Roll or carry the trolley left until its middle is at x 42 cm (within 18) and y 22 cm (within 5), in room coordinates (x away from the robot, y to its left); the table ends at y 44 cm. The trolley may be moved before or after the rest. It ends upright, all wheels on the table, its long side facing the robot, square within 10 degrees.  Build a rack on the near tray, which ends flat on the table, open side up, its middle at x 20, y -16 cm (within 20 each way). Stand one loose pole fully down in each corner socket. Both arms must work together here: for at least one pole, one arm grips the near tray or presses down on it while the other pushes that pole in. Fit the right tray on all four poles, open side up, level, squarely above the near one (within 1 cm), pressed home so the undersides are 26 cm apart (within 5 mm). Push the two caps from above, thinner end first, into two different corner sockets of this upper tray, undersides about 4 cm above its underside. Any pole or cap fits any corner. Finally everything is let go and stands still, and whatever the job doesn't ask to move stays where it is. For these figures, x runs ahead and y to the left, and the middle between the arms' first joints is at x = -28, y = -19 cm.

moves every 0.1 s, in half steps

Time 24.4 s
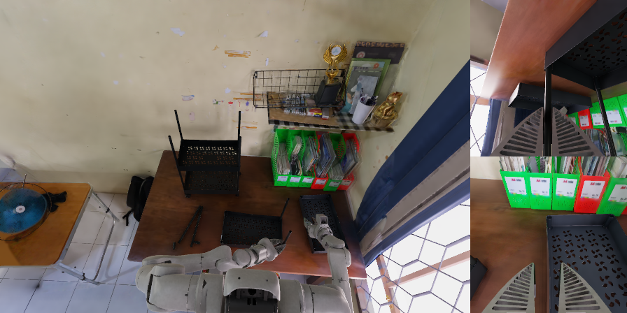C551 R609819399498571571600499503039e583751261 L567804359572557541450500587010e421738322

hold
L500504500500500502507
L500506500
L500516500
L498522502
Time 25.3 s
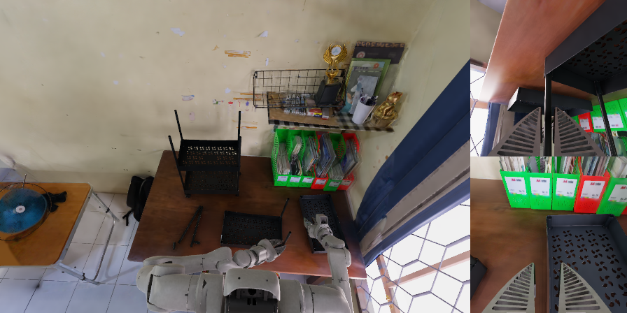C551 R609819399498571571600499503039e583751261 L567809359571557541450500587024e422739322

L500502500500500500515
hold
hold
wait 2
L479492490498498500500
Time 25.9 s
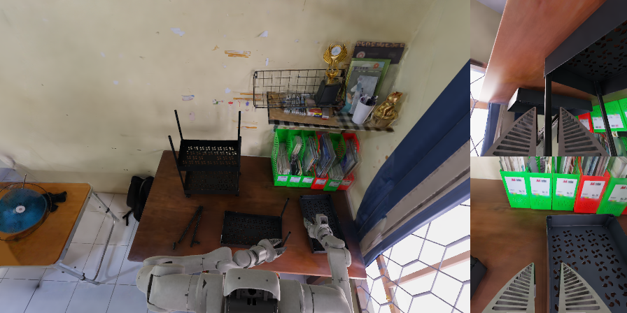C551 R609819399498571571600499503039e583751261 L566808359571557541450500587033e420739321

L458486479496496498500
L429490488481476491500
L412494499469458484500
L402504504456442477495
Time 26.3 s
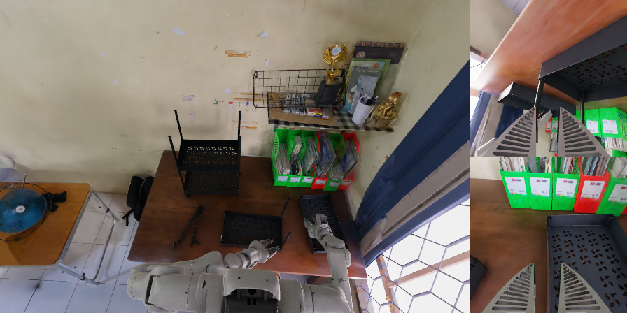C551 R609819399498571571600499503039e583751261 L553805359567557547434517573032e411737313

L400512510448432472495
L401516516447428468500
L401516516449428468500
L399516520451428466500
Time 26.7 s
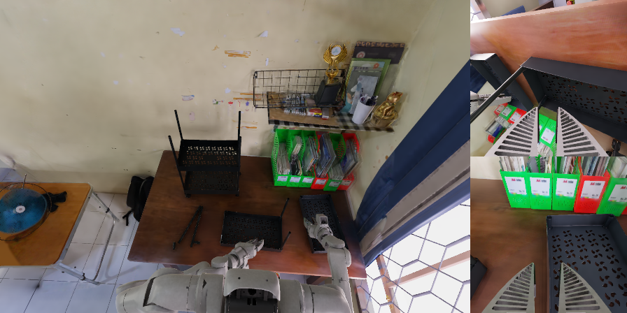C551 R609819399498571571600499503039e583751261 L533807366554562557418552522028e403736297

L399514522453428464500e479494417
L396514526455428461500e486494421
L399514522455428459500
L400512528459428459500
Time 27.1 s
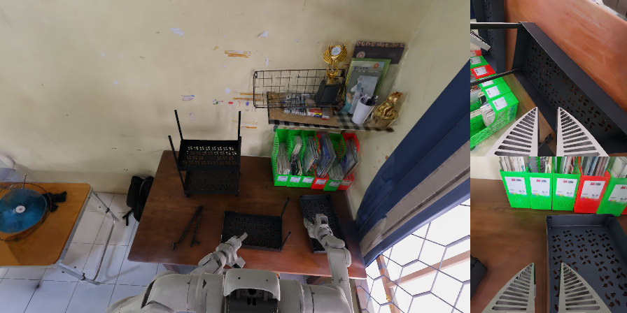C551 R609819399498571571600499503039e583751261 L511809373542567562439571464028e400734284

L400512532461430459500
L399514536463430459500
L399514540465430459500
L403516540467428459500
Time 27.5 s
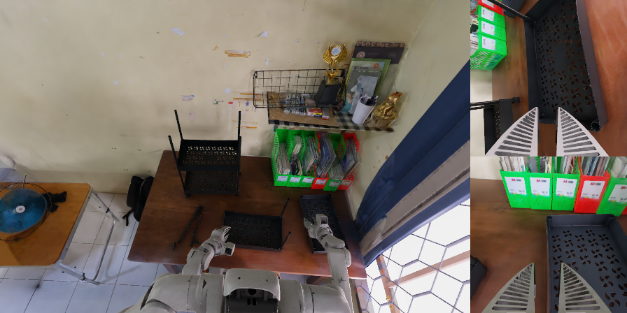C551 R609819399498571571600499503039e583751261 L489812382531572562488568427028e402735274

L405518542468428456500
L409522543468426454500
L409524545470426456500
L418524549474424454500
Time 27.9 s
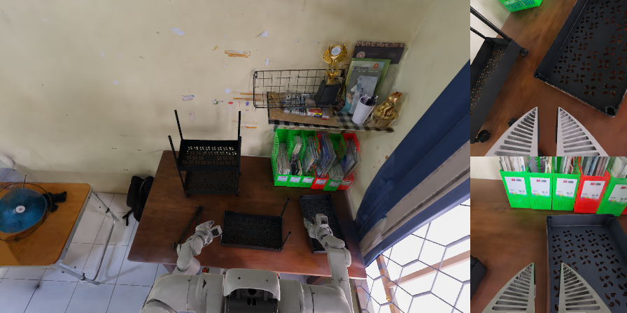C551 R609819399498571571600499503039e583751261 L469817390521577560546546424028e412741267

L420524551476422454500
L424530550478420452500
L428530554480420451500
L442536551483428457500
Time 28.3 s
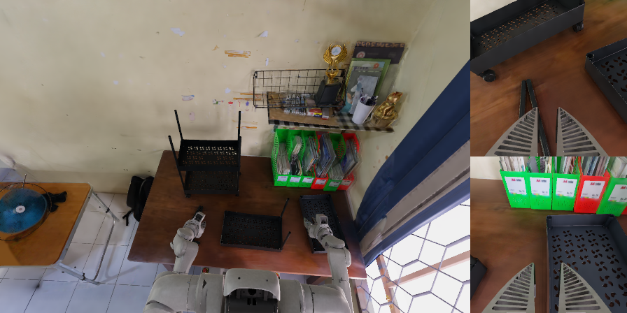C551 R609819399498571571600499503039e583751261 L451825398513581557589516458028e430750270

L454538548487436461500
L477540538494460474500
L498542528497480484500
L505534518499492492500
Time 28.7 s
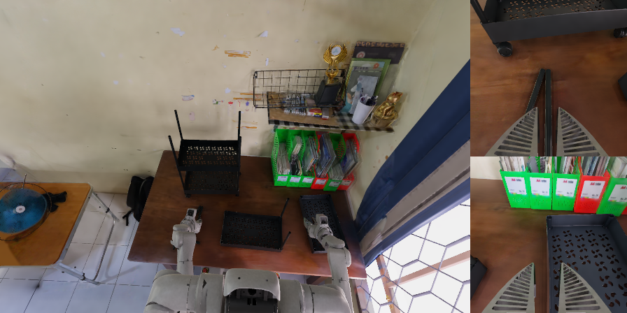C551 R609819399498571571600499503039e583751261 L446834403510583555598500482028e442754277

L505522514
L507510509
L503500508
L503496508
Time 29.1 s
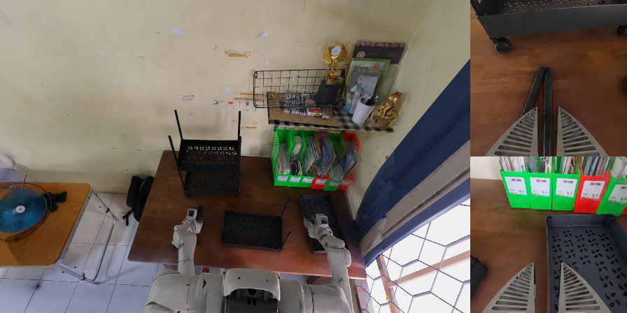C551 R609819399498571571600499503039e583751261 L446836404510583555598499482028e443754278

L502494506
L502494506
L500494506
L500496504
L500498504
hold
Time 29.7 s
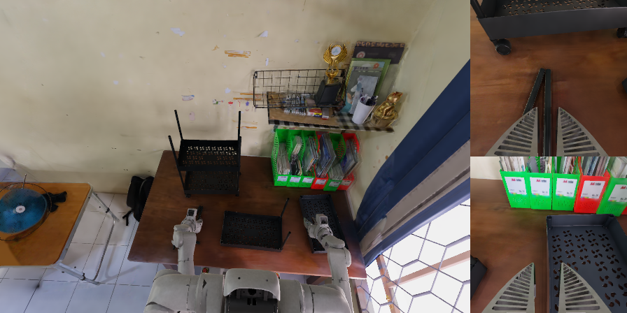C551 R609819399498571571600499503039e583751261 L446836405511582556598499482028e443754278

hold
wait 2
L500510500
L500520502
L500520502
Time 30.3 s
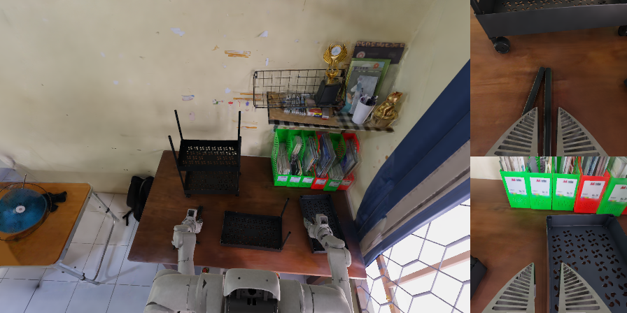C551 R609819399498571571600499503039e583751261 L447838405511582556598499482028e443754278

L500514500
L500506500500500500472
L498502500500500500472
L498500500500500500490
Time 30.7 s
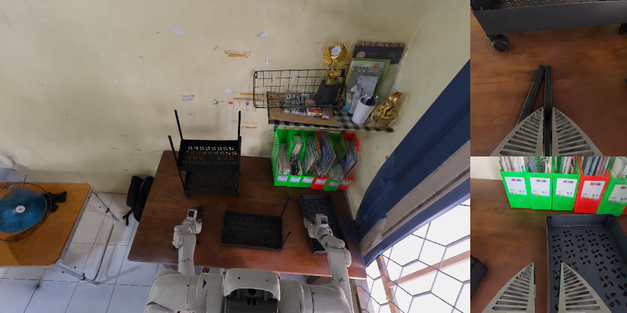C551 R609819399498571571600499503039e583751261 L446839405511582556598499482010e443754278

L498500500500500500490
L500500500500500502490
L500478496500502502490
L499456490502504504490
L499444486509526517490
L507442483514546529490e414478455
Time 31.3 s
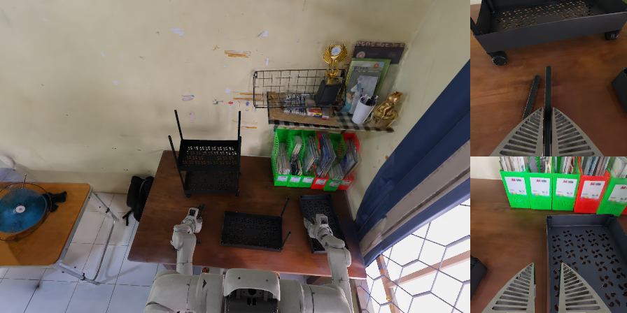C551 R609819399498571571600499503039e583751261 L448830405513580558595506471010e438753274

L507444481523564542490
L511448483528576552490
L519456482531578558490
L521456486531578558490
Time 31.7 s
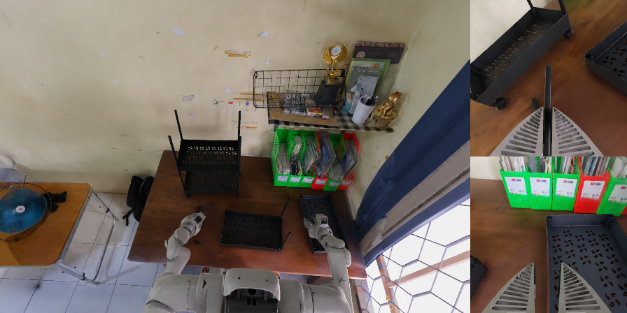C551 R609819399498571571600499503039e583751261 L451818404518572567562544435010e416744267

L527458490531576560490
L532458493533574562490
L540460499535572561490
L542460503535570563490
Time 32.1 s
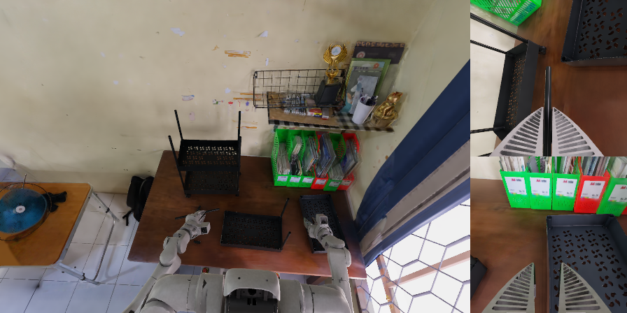C551 R609819399498571571600499503039e583751261 L458808405524564573501575434010e399731269

L545462506533570564490
L547462510533568566490
L550464518535568565490
L554462522535566565490
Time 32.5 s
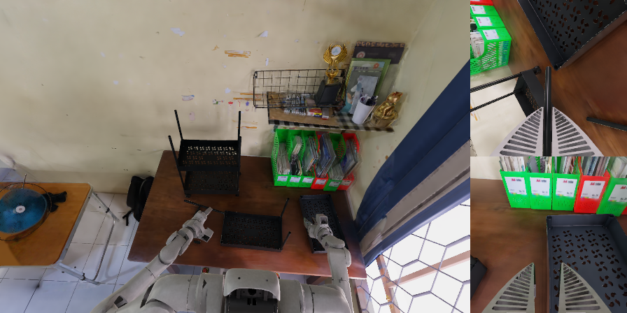C551 R609819399498571571600499503039e583751261 L468801408531560574441573466010e389720282

L552466524535566565490
L552466526537566565490
L550468528537568565490
L552470528537568565490
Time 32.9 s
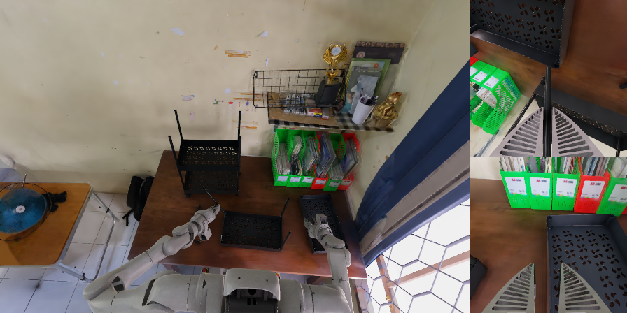C551 R609819399498571571600499503039e583751261 L480797411539558572410539518010e386712297

L546474526535562557490
L542478525532556552490
L530496518525540536490
L521510514518526523490
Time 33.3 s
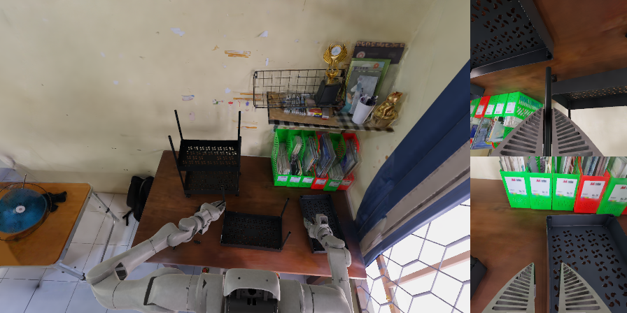C551 R609819399498571571600499503039e583751261 L488795414545557569415504553010e387709306

L511526507509512511490
L506528504502504504490
L504516502
L504504502
